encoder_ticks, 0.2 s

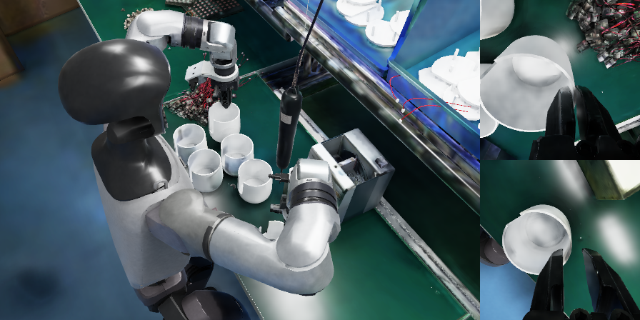R joints -107 -80 90 -26 110 72 -4, 212 -153 105, 8 11 -99, 82 -58 1, 17. L joints -110 74 -104 5 105 -76 33, 265 233 90, 2 1 -100, 58 81 1, 4. Camera -65 -434 815, 30 54 -79, 87 -48 0
825,1133,3072,1750,3296,2870,2008,17,798,2893,861,2104,3242,1183,2426,4

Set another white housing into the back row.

825,1133,3072,1750,3296,2870,2008,18,805,2894,849,2101,3237,1188,2423,0
